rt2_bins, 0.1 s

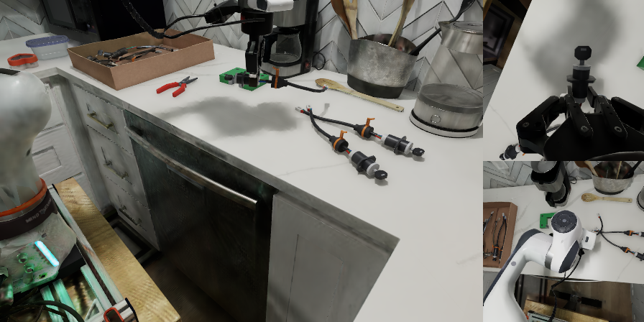R 565 -58 106, -3 4 -100, 81 59 0, 27. Camera 37 -607 392, 54 61 -58, 75 -67 -2

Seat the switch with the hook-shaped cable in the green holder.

0 130 134 127 128 128 112 254
